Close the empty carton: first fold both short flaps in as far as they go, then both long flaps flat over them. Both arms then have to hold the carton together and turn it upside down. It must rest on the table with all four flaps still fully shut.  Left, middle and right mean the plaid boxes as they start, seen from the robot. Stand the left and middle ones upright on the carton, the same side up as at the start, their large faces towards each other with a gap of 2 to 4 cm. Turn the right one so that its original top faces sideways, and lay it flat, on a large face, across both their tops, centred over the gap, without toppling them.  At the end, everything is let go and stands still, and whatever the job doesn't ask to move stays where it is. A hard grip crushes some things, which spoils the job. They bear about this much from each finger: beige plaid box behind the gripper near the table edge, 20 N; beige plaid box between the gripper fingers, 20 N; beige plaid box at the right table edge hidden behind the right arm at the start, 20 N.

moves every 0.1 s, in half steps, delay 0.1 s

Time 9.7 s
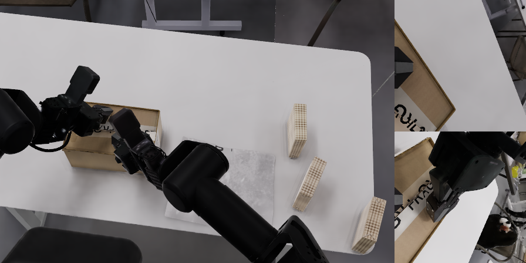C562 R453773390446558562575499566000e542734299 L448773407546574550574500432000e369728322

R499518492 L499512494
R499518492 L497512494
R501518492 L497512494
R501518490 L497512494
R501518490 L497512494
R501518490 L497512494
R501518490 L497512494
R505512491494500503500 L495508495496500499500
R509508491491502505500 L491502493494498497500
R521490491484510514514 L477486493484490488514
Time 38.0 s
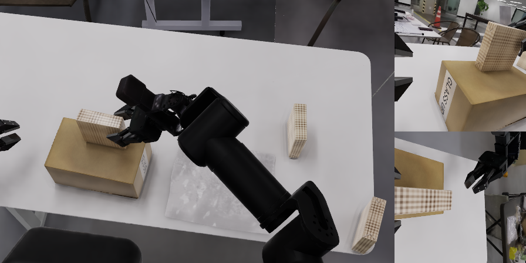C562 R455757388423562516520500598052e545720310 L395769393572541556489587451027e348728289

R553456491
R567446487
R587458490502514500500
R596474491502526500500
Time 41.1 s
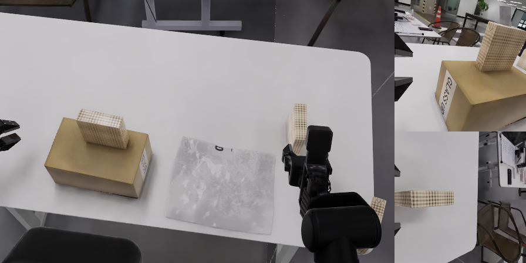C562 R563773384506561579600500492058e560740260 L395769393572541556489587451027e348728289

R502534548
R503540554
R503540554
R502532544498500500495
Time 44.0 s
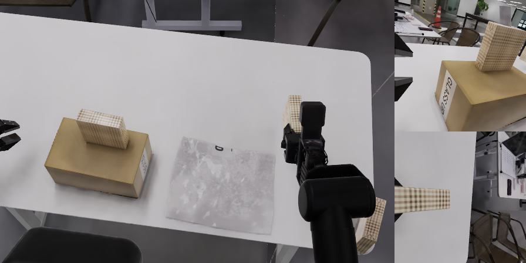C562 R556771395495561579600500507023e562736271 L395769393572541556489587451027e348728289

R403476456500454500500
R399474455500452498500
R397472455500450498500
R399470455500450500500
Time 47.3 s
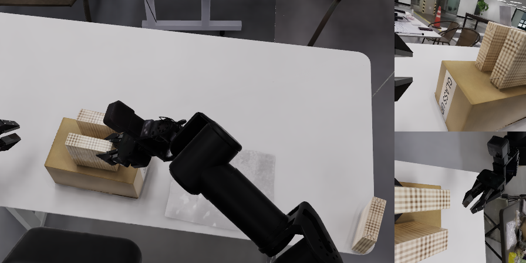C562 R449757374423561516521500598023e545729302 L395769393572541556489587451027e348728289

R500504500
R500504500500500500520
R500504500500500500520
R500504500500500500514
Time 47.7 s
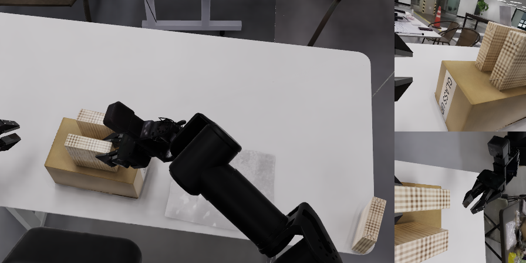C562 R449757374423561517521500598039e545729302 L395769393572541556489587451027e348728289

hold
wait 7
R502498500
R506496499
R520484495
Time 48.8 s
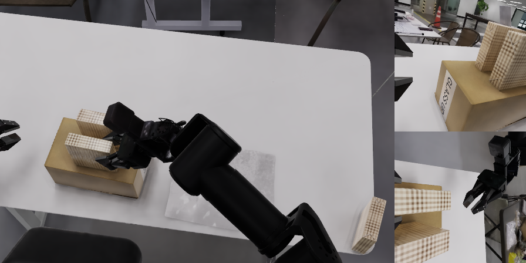C562 R449758374423561517521499598041e546729302 L395769393572541556489587451027e348728289

R533472492
R551456489
R563444488
R585452487496510497500
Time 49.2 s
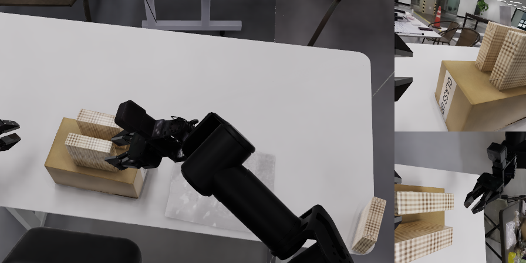C562 R458750371423561516521500598041e553727299 L395769393572541556489587451027e348728289

R599464485491518495500
R612486481485528492500
R620502478480538489500
R622508476478540489506
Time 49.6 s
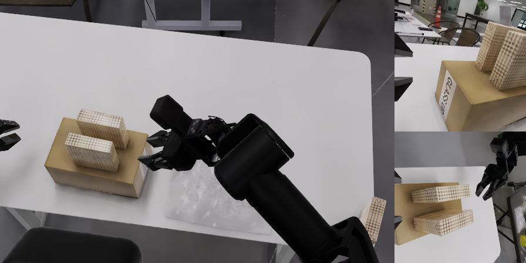C562 R480748367431568523540509591041e562724292 L395769393572541556489587451027e348728289

R620508474478540489506
R624508475478542489506
R622508476478540489500
R622508476478540489500
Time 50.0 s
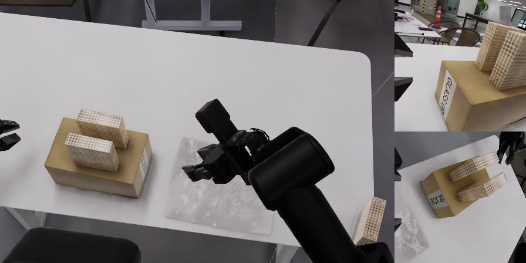C562 R504750362444578529565519574048e569723284 L395769393572541556489587451027e348728289

R628508479478542487500
R640506479478546485505e566422463
R646508478476548485505e555428460
R642510477476546485506
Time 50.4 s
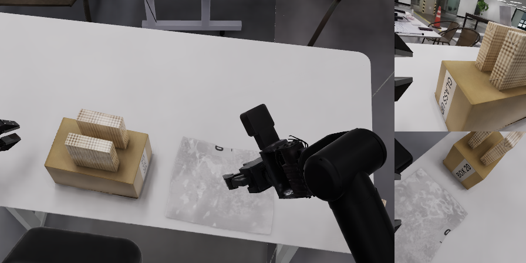C562 R529752357461587530585522548052e579712278 L395769393572541556489587451027e348728289

R632512476476542487500
R628512475478540487500
R628512475478542487500e530430472
R626516473476542487500e523436479
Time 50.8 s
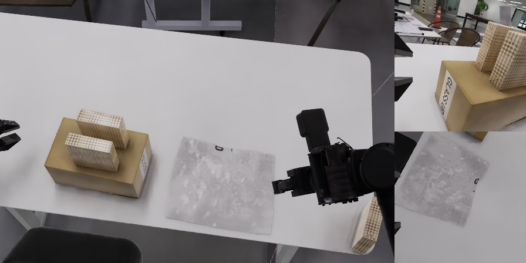C562 R554755352476594524596520518056e585702272 L395769393572541556489587451027e348728289

R629518473476542485500
R624524475478542487505
R624530475478542489505
R612532475479538491500
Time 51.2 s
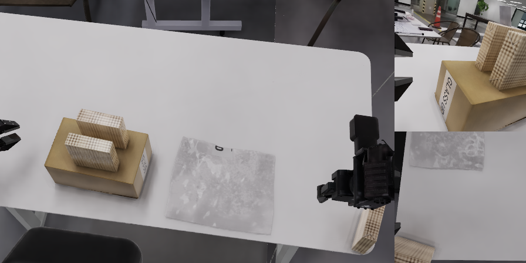C562 R581761346492599512598510486059e587695271 L395769393572541556489587451027e348728289

R600532478481534491500
R577528486487526494500e497488523
R563522488489522495500e497486521
R545510492493514495500
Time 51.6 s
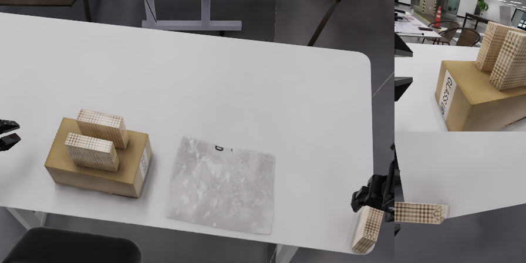C562 R598767342498600502594502465060e586694275 L395769393572541556489587451027e348728289

R526506497496508497500
R506502501
hold
hold
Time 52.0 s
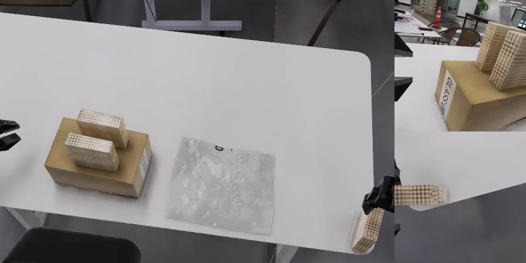C562 R601768341500600500592500462060e586693277 L395769393572541556489587451027e348728289

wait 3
R500506500
R500514500
R496532503
R493546505
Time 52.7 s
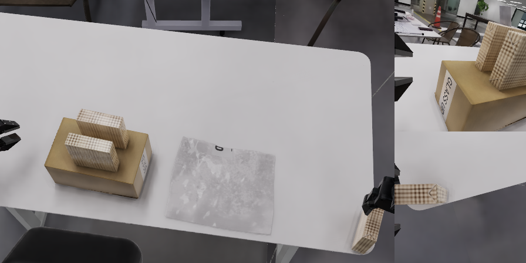C562 R601771341501600500592500462060e585694277 L395769393572541556489587451027e348728289

R491554505500496502500
R492556503e495506511
R492544503500498500495e497500508
R500530498498498498495
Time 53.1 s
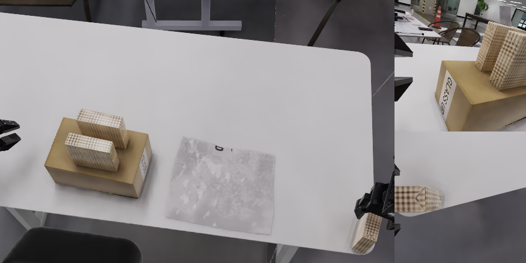C562 R600781342500600500593500464059e584696279 L395769393572541556489587451027e348728289

R500514500500500500490
R498506500500500500490
R498504498500500500490
R500502498500500500490
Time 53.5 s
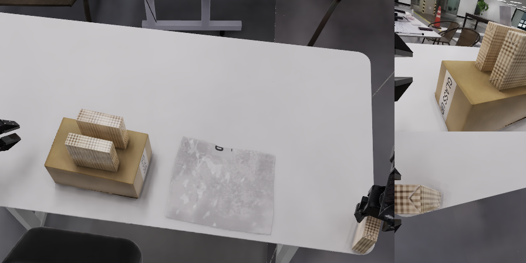C562 R600783343500600500593500464047e584697279 L395769393572541556489587451027e348728289

R500502498500500500490
R500502498500500500490
R500502498500500500490e502488502
R500502500500500502490e503486504
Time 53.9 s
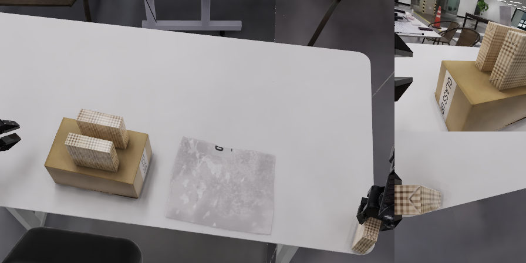C562 R600784342500600500593500464033e584696279 L395769393572541556489587451027e348728289

R502500500500500500490
R502500502500500500490
R498492500500500502490
R498482502500500500492
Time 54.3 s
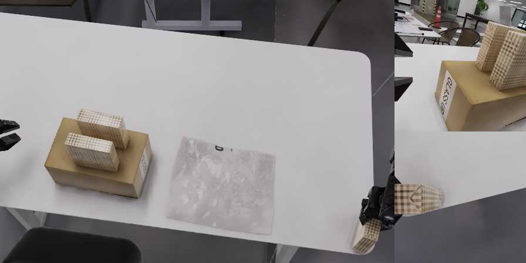C562 R600783342500600500593500464025e585695279 L395769393572541556489587451027e348728289

R502456500500500500494
R500434502500500500495
R505452505502502500495
R501484504502500500505
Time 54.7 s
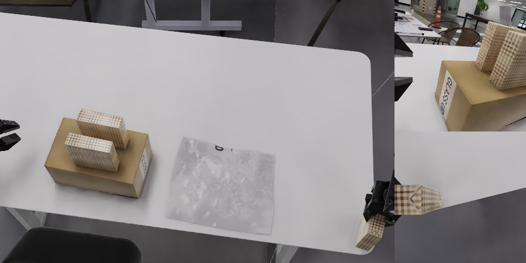C562 R600774343500600500593500464024e585692278 L395769393572541556489587451027e348728289

hold
hold
hold
hold
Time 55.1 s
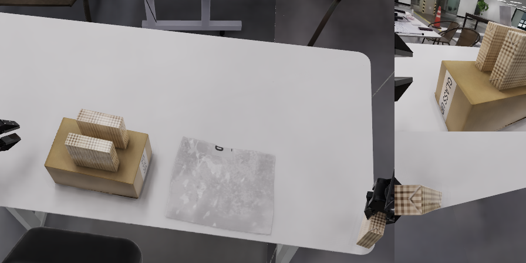C562 R600774342501600500593499464024e586692278 L395769393572541556489587451027e348728289

hold
hold
hold
hold
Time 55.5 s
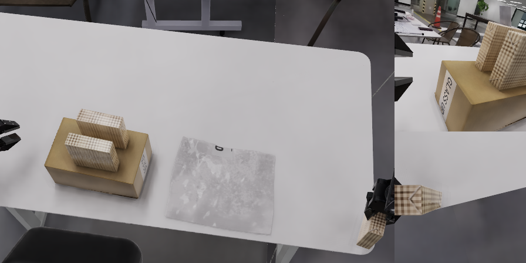C562 R600774342500600500593499464024e586692278 L395769393572541556489587451027e348728289

R488496504503500506500
R477494507503500510500
R450486515506500517500
R426478520509500525500
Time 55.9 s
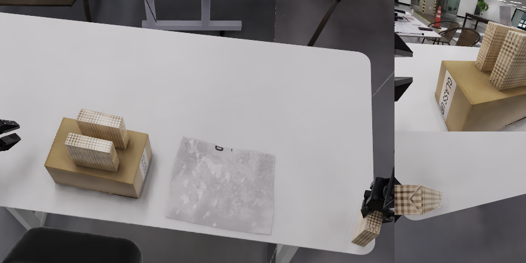C562 R594772344492600503593508464024e586691277 L395769393572541556489587451027e348728289

R407472527514500532500
R393470529515502536500
R385468530516500540500
R387470527516500540500
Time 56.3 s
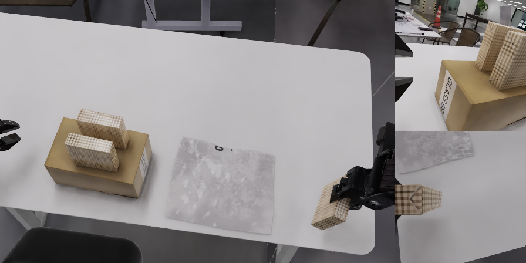C562 R572765351466593514587536466024e587692275 L395769393572541556489587451027e348728289

R385468530515500538500
R385468528515500538500
R383468528516500540500
R385470528516500540500
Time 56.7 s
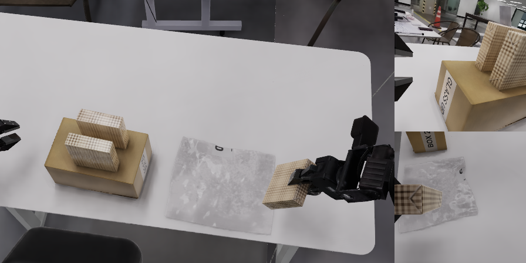C562 R548758358441577525571564471024e587694273 L395769393572541556489587451027e348728289

R381468528516500540500
R379468528516498540500
R379468528516498540500
R381468528516500540500
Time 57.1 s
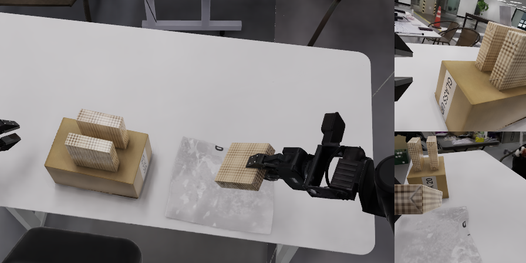C562 R524750365422553533549585480024e585699274 L395769393572541556489587451027e348728289

R378468526516500540500
R378470526516498540500
R378470526515498538500
R383472528515498536500
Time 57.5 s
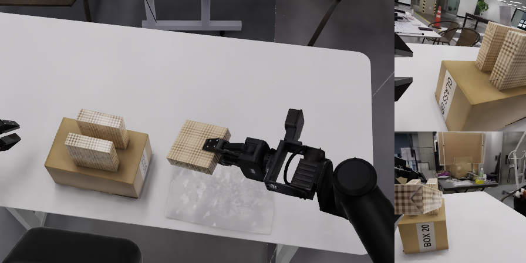C562 R501743371411524539523597491024e580708279 L395769393572541556489587451027e348728289

R386476523512494531500e447568539
R390482523508494527500e439566542
R396488524505492522500
R398496522504490516500
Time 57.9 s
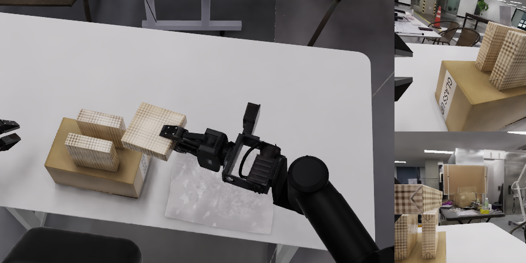C562 R478739376407504536504600498024e569719288 L395769393572541556489587451027e348728289

R402500521503486508500
R406504521501484504500
R416504519500486500500
R422506517502488500500
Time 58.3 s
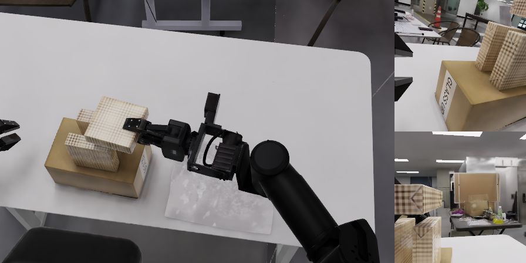C562 R460739380403500526500600499024e557723299 L395769393572541556489587451027e348728289

R439508512502490500500
R453506510500492500500
R479508507
R492508501
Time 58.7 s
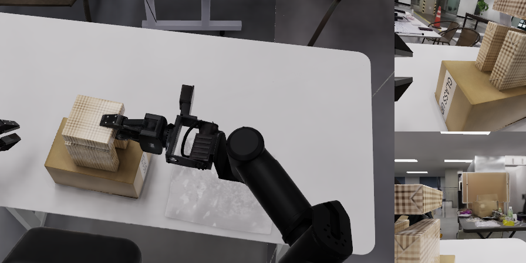C562 R450740382402500521500600500024e549723305 L395769393572541556489587451027e348728289

R498508500e492508499
R498504498
hold
hold
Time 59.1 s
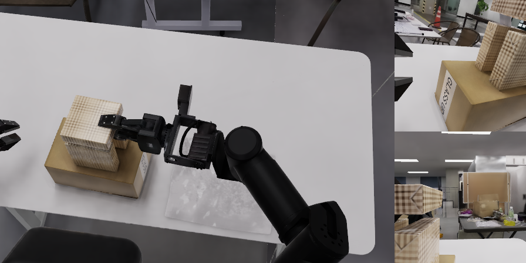C562 R450741382402500521500600500024e548723306 L395769393572541556489587451027e348728289

hold
R498510500
R498516500
R500518500
R500514498
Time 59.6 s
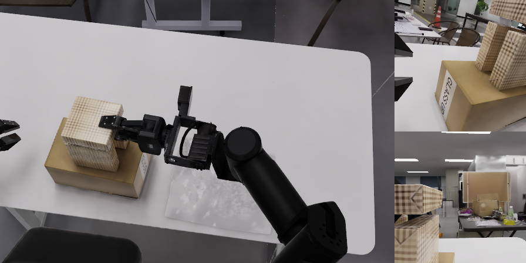C562 R450743382402500521500600500024e547724306 L395769393572541556489587451027e348728289

R498512500
R498514498
R498516498
R498512498
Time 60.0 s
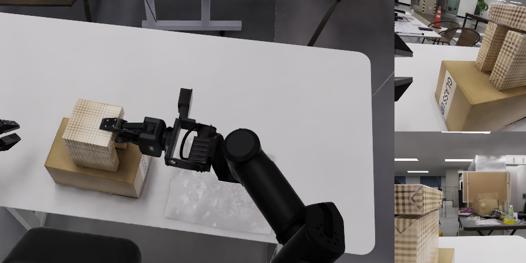C562 R450745382402500521500600500024e547724306 L395769393572541556489587451027e348728289

R498506498
R500504498500498500529
R500504498500498500529
R498500502500500498521
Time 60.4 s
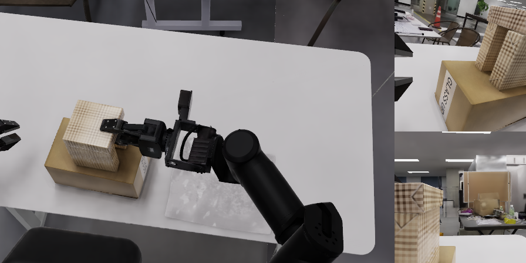C562 R450746382402500520500600500047e546724306 L395769393572541556489587451027e348728289

R498500500500500500506
hold
hold
hold
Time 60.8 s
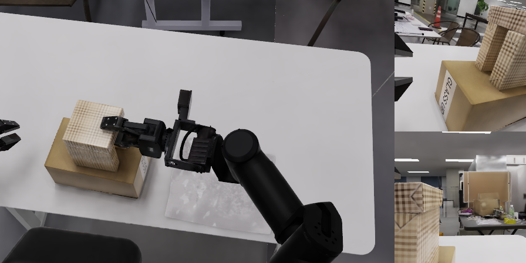C562 R450746382402500520500600500052e546724306 L395769393572541556489587451027e348728289

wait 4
R504500499
R506498499
R522498497
R535498493
R557496490
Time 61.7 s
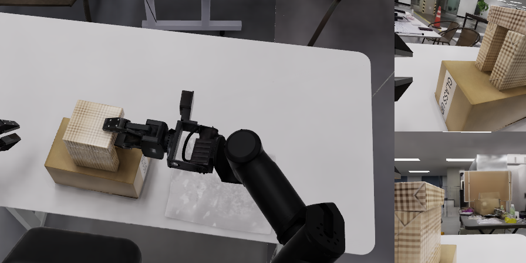C562 R454746381402500520500600500052e549723305 L395769393572541556489587451027e348728289

R569498487
R586496482
R594492475
R591486470
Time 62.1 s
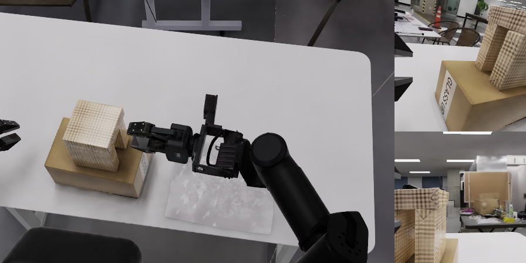C562 R469745377402500520500600500052e558721300 L395769393572541556489587451027e348728289

R582480467
R566480469
R555482474
R534488481e517500476
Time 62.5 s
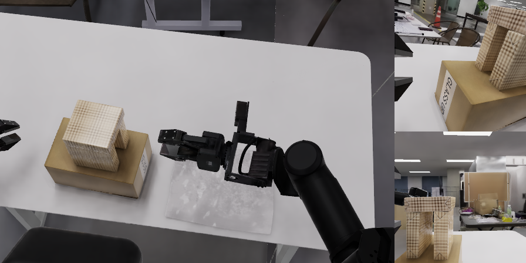C562 R483742371402500520500600500052e566718293 L395769393572541556489587451027e348728289

R523492489e508504483
R509496495
R504498499
hold
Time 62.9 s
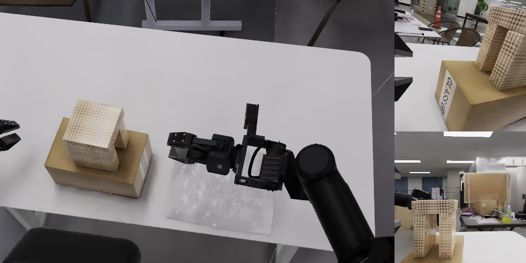C562 R486741370402500520500600500052e568718291 L395769393572541556489587451027e348728289

hold
hold
hold
hold
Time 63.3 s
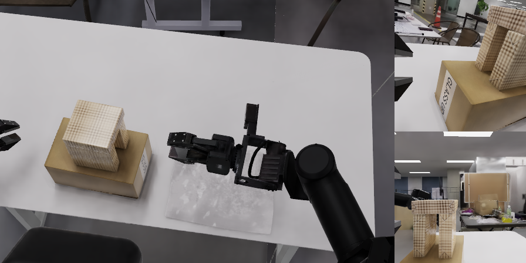C562 R486741370402500520500600500052e568718291 L395769393572541556489587451027e348728289

hold
hold
hold
hold
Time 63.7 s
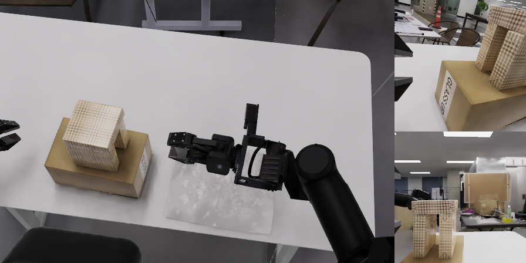C562 R486741370402500520500600500052e568718291 L395769393572541556489587451027e348728289

hold
hold
hold
hold
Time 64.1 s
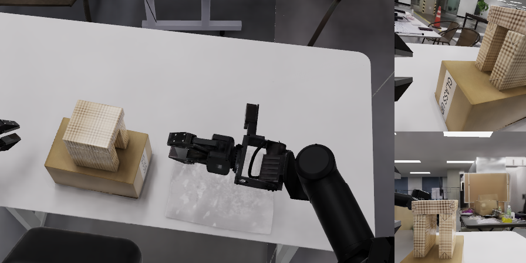C562 R486741370402500520500600500052e568718291 L395769393572541556489587451027e348728289

done
